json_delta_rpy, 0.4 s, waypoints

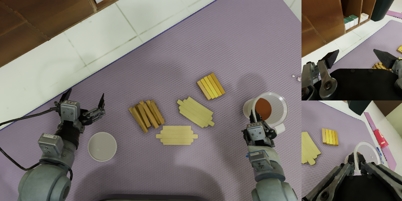R 361 -353 146, 77 -16 -62, 28 -79 55, 9. L 422 208 230, 80 -12 -58, -15 -99 0, 101. Camera 346 11 879, 7 0 -100, 0 -100 0

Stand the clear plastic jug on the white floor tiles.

{"right": {"position": {"x": 126.5, "y": -0.4, "z": 0.7}, "rotation": {"roll": 0.1, "pitch": 0.7, "yaw": 12.1}, "grip": 0.00}}
